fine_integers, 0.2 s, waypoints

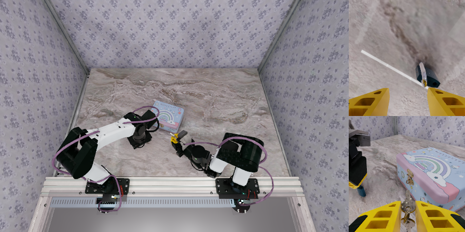R 211 -10 96, 74 66 -14, 67 -75 1, 14. L 206 163 44, 10 8 -99, 53 -85 -2, 38. Camera -164 -8 945, 50 0 -86, 0 -100 0
21063,-956,9585,-19416,-7469,-16851,1352,20592,16268,4403,-29662,-8428,-1908,3807

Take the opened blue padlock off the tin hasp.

21068,-941,9608,-19424,-7459,-16861,752,21524,15992,7566,-29674,-7456,-5770,4407
